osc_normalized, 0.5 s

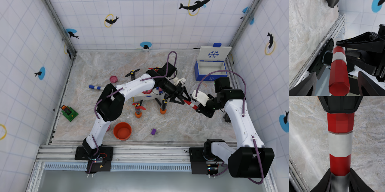R 200 -245 151, 21 36 -91, 87 -50 0, 20. L 235 -178 177, -46 -79 -42, -12 -41 90, 51. Camera -172 14 950, 49 2 -87, 1 -100 -2

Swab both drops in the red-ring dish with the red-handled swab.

[0.000, 0.000, 0.000, 0.000, 0.000, 0.000, 1.00, -0.001, 0.003, -0.014, 0.010, 0.003, 0.002, 0.77]
